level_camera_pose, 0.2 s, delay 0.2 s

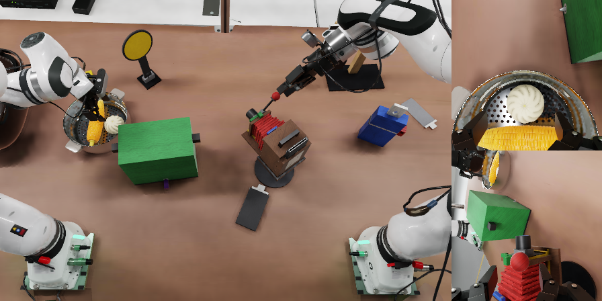R 192 826 588, -71 63 -32, 51 77 38, 56. L -432 974 607, 21 98 0, 0 0 -100, 84. Camera 1105, 1 91 42, 100 -1 0
R548706397429563468551577538056 L392744402521598500500500400084

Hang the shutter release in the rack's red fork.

R544710396429563468551577538056
